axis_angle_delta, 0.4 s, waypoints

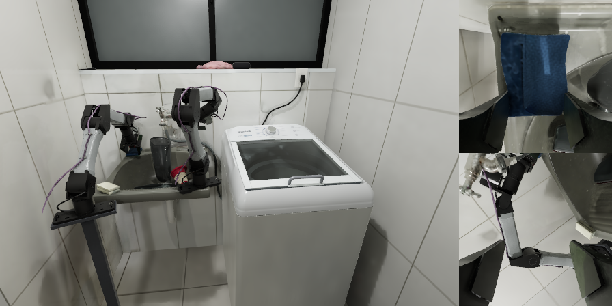R 234 -233 258, 66 54 -52, -60 -5 -80, 86. L 519 16 31, 51 -18 -84, -35 -94 -1, 66. Camera -873 43 535, 83 -41 -38, -45 -90 0

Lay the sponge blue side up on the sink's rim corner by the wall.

right position: 0.0 0.0 0.0; rotation: -0.91 0.37 -0.20 0.1; gripper: 8.7
left position: -0.1 -0.2 -0.4; rotation: -0.53 -0.33 -0.78 0.8; gripper: 8.7
